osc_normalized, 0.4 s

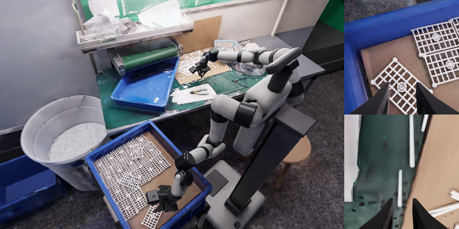R 562 -229 49, 7 -1 -100, 99 -13 7, 18. L 28 601 111, 28 64 -72, 92 -39 1, 25. Camera -212 714 983, 50 -43 -75, -65 -76 0

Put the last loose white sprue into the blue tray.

[0.003, -0.003, 0.001, 0.000, 0.000, 0.000, 0.60, 0.000, 0.000, 0.000, 0.000, 0.000, 0.000, 0.43]
